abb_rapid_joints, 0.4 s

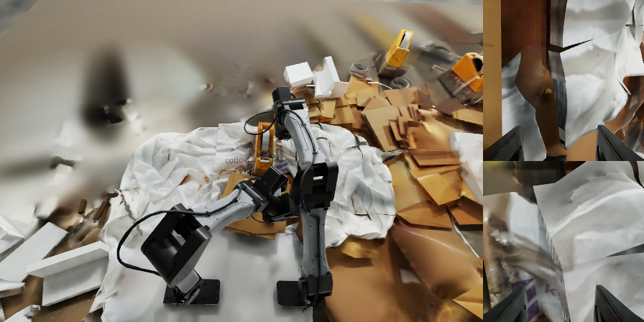R joints 10 136 135 -72 23 10, 527 -164 166, 34 -34 -88, -13 -94 32, 47. L joints -43 92 56 -21 31 -53, 219 -135 131, 0 -70 -72, 1 -72 70, 50. Camera -93 41 916, 55 -1 -83, 2 -100 2
T_ROB_R: MoveAbsJ [10.0,135.7,135.4,-72.1,23.2,10.3], vmax, fine, tool0;
T_ROB_R: g_MoveTo 46.6;
T_ROB_L: MoveAbsJ [-43.2,91.6,56.1,-21.0,30.7,-53.5], vmax, fine, tool0;
T_ROB_L: g_MoveTo 49.6;

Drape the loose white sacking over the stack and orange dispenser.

T_ROB_R: MoveAbsJ [10.0,135.1,127.5,-63.0,26.0,6.5], vmax, fine, tool0;
T_ROB_R: g_MoveTo 46.1;
T_ROB_L: MoveAbsJ [-45.6,95.7,56.3,-15.9,29.9,-55.6], vmax, fine, tool0;
T_ROB_L: g_MoveTo 49.7;
